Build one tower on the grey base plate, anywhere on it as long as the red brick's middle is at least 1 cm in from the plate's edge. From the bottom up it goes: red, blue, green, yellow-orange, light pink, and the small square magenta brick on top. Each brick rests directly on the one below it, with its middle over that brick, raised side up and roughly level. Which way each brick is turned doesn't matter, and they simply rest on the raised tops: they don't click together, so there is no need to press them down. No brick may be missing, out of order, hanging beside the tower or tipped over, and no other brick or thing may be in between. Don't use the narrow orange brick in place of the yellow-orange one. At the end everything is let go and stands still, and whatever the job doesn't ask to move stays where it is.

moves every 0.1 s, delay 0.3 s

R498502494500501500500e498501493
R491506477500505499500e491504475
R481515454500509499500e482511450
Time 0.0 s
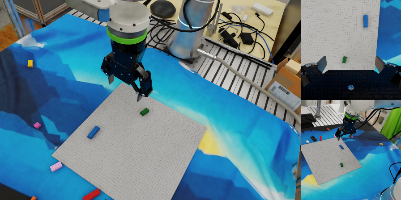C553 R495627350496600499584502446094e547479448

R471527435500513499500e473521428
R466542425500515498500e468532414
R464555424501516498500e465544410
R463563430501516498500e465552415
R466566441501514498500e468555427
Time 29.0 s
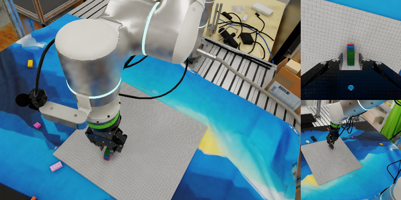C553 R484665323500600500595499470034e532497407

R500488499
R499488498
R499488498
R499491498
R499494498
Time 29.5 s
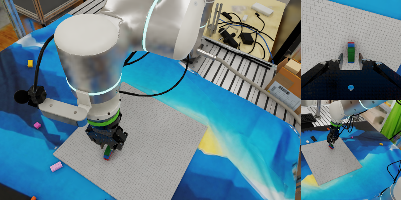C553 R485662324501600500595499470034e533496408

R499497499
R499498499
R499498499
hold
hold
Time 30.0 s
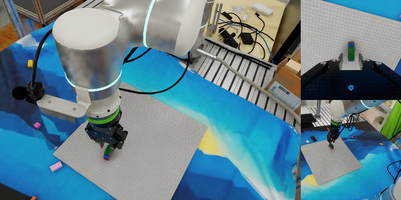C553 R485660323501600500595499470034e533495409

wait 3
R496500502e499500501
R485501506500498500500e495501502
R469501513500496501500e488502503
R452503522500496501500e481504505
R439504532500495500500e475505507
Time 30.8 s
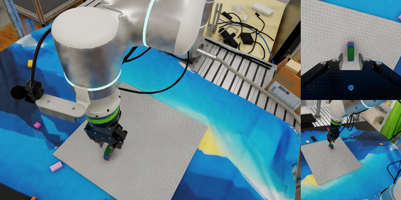C553 R483659324500600499596499472034e531495410

R427505542500495500500e470507510
R418505552500495500500e466507513
R413506563500495500500e464508517
R411507572500495500500e462509520
R412507581501494500500e462510524
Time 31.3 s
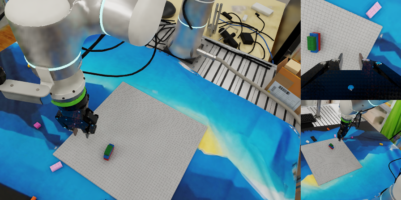C553 R456660338500600499599500487034e522497414

R416507588501494500500e463510527
R423507592500495500500e465510530
R432508594500495500500e468509532
R441508594501496500500e471509532
R451508589501496500500e475509531
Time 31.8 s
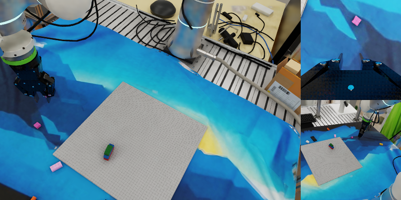C553 R418662373500600499600500506034e506501425

R461507579500496500500e479508528
R471506567500498499500e483507524
R480505552500499499500e487506519
R487504533e492504512
R495503515e496502505
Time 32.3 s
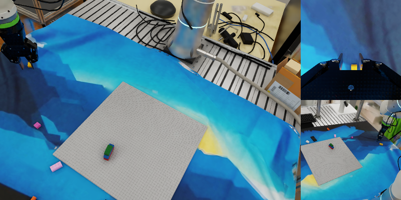C553 R396664410500600500598500518034e496504437

R499502504
hold
R501502500
R501502501
R501502501
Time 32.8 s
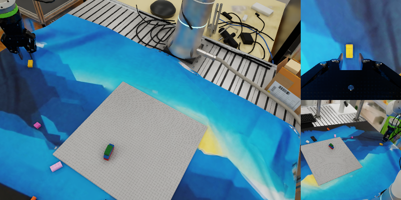C553 R393665418500600499598500518034e493505441

R501502501
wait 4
R500504500
R501507500
R502510500
R502510500
R501510500
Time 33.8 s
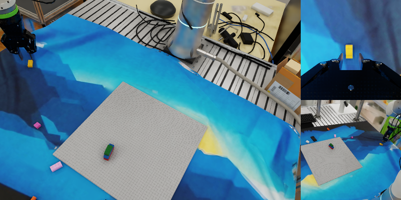C553 R393666418500600499598500518034e492506441

R501510500
R501510499
R502508499
R502507499
R501506499
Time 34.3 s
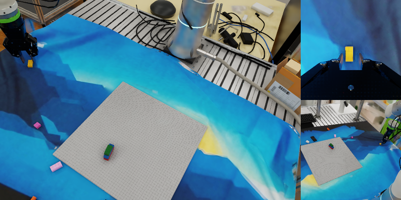C553 R393671418500600499598500518034e491507440

R501505499
R502505500
R502505500
R502505500
R502505500500500500470
R502505500500500500470
R504505500501500499472
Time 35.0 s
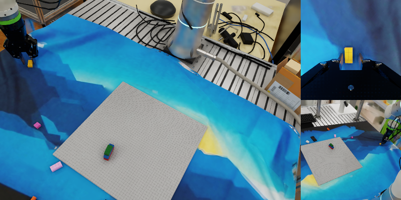C553 R393671418500600499598500518033e490508440

R506505501501500499489
R505500500501500499489
R505496500500499499489
R504493500
R500489499
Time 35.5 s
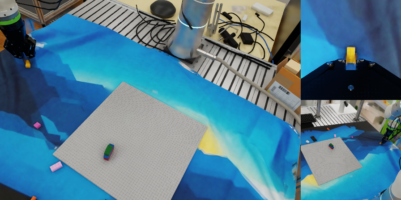C553 R392671418499600499598501518015e491508440

R498486498
R497485497
R496488497
R496492497
R497495497
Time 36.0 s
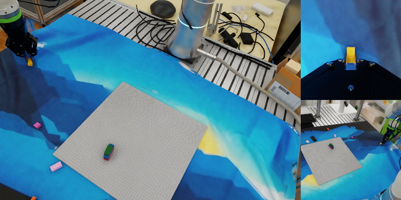C553 R394669419501600500598499518015e492506440

R498496497
R498496497
R498497498
R499499499
hold
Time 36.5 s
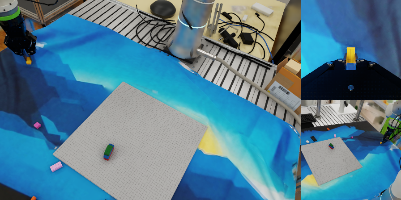C553 R394667419500600499598500518015e493506440

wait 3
R501499496e501500497
R506498484500502500490e503499493
R514497466500504500490e508497487
R524496447500504500490e513495480
R534495432500504500490e518493475
R543493420500505500490e522492471
R553492413500506500490e527491469
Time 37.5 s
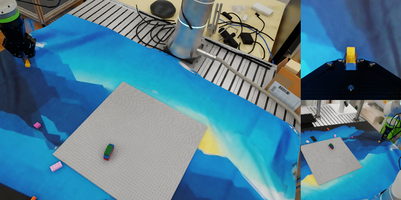C553 R397666409500600499599501511015e496504436

R563492408500506500490e531490469
R572492408500505500490e534489470
R580492412500505499490e537489472
R586492417500506499490e538489475
R588492425500506500490e539489478
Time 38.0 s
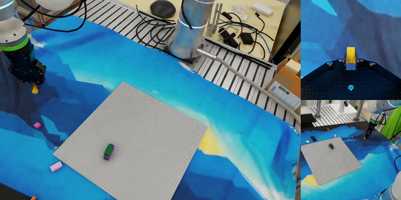C553 R421662371499600500600501493015e507500424

R589493434500505500490e539490482
R588494444500504499490e537491486
R581495453500504499490e533492489
R572495463500504500490e529493492
R561496472500503500490e525494495
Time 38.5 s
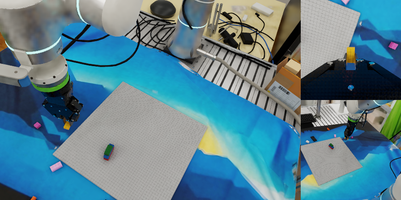C553 R459659338500600500597500477015e523496415

R547498482e519495497
R529499489500500500490e512497498
R514500496e505499499
R505500500
hold
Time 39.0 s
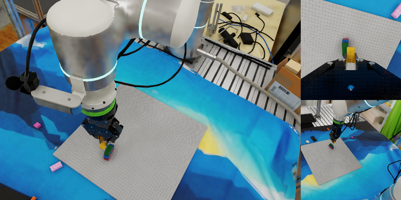C553 R484657325500600499596500470015e533493412

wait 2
R501506500
R501510500
R501511501
R501511503
R501511502
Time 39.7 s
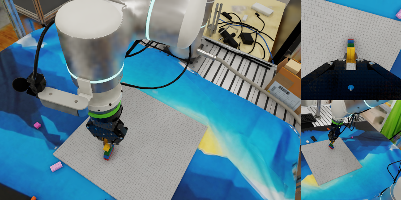C553 R485658324500600499595500470015e534493412

R501508502
R501506502
R501504501
R501503500
R501503500
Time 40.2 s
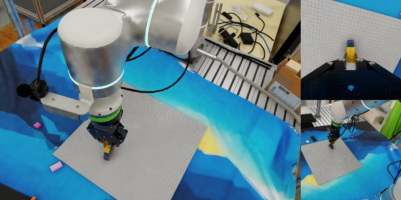C553 R485661325500600499595500470015e533494410

R501502501
hold
R501501500500500500519
R501501500500500500519
R500501501500500499519
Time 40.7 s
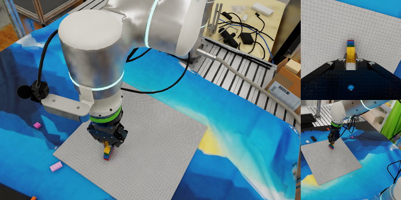C553 R485662325500600499595500470015e533495410

R500501501500500499508
R499497500
R500493499
R500488499
R499485498
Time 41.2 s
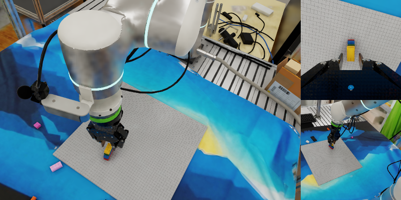C553 R485662326500600500596499470034e533495410

R499483497
R499483497
R499488497
R499494498
R499498499
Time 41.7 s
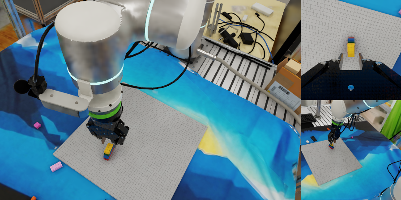C553 R485657326501600500595499470034e534493412

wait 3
R491500496500504500500e496503496
R468505486500514500500e485514485
R438512476500526500500e470528473
R413520474500534500500e457540467
R402525479500535501500e452547468
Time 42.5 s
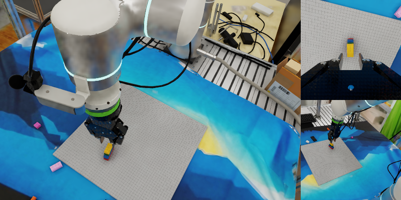C553 R482655323501600499593499462034e531496411

R409526488500531501500e455545475
R436520496500520500500e467534485
R468512500500508500500e483518493
R490505499
R499502499
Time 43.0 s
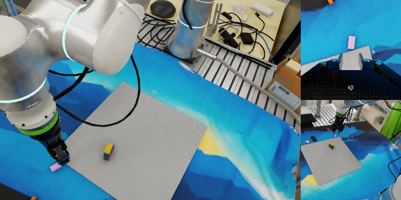C553 R445664315500600500562500421034e516509401

hold
hold
R502502496
R505503492
R506505490
R507506490
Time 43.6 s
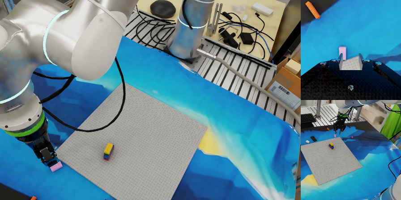C553 R443665315500600499560500420034e513513399

R506508492
R505509494
R504506497
R502507499
R501507499
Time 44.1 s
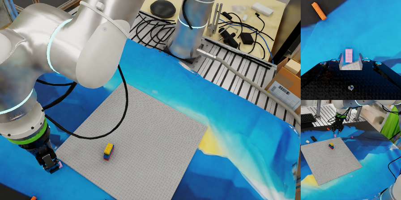C553 R445668311500600499560500420034e513515397

R501509500
R501507500
R501506500
R501505500
R501503500
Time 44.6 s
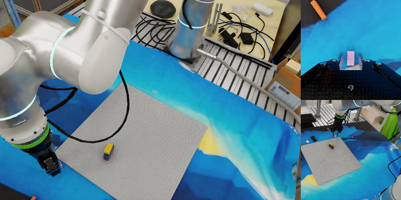C553 R445671311500600499560500420034e513517396

R501502500
hold
hold
R501500500500500500470
R501500500500500500470
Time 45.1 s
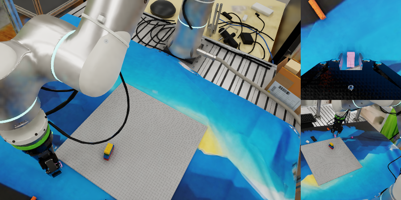C553 R445672310500600499560500420034e513517395

R501500500500500500472
R500500501500500500489
R500497501500500500489
R500494501500500500489
R500491500
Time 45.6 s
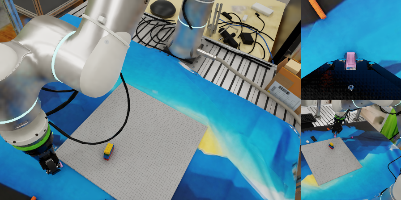C553 R445672310500600499561500420015e513517395

R499489500
R499488499
R499487499
R499491499
R498494499
R499498500
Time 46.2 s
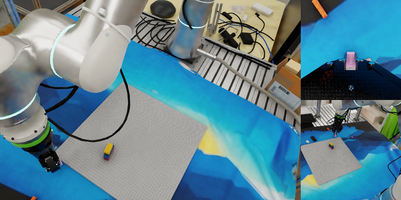C553 R446668311500600500561500420015e514515396

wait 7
R509496501500497500490e504495502
R532488504500486500490e517481508
R561478509500474500490e532465517
R583471516500467500490e544454526
R589471524500465500490e546452533
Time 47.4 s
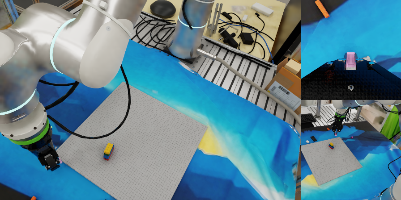C553 R448665312500600499567500426015e517511399

R579476529500469500490e540460534
R554485524501480500490e527473526
R527493514501492499490e513487514
R508497504
hold
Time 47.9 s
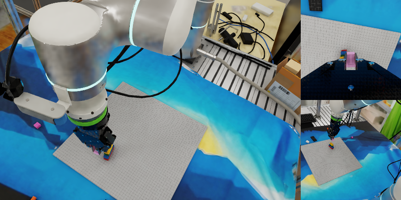C553 R482655321500600499595500469015e531496409

hold
hold
R499505501
R499509500
R500511501
R501512502
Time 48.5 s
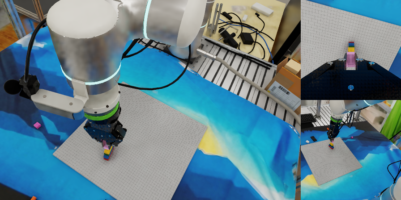C553 R484654322500600499596499471015e534494411

R501511502
R501508502
R501506502
R501505501
R501504500
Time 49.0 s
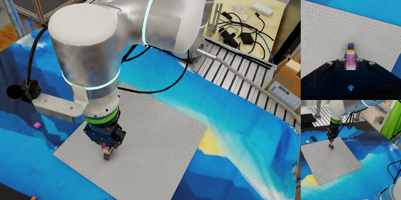C553 R484658322500600499596499470015e533495410

R501503501
R501502501
hold
R500502500500500500519
R500501500500500500519
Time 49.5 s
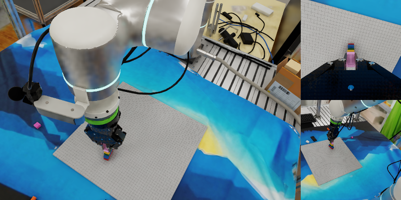C553 R484659322500600500596499471015e533495409

R500501500500500500519
R500500500500500500508
R500497500
R500493500
R500488500
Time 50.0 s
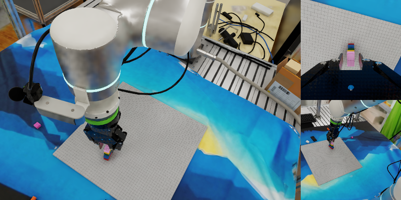C553 R484659322500600500596499470034e533495409

R499485498
R499483497
R498482497
R498487497
R498493496
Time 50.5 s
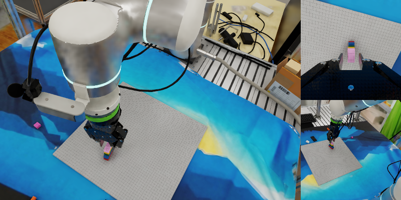C553 R485655323501600500596499471034e534494411

R499497499
R499498500
R499498499
R499498499
hold
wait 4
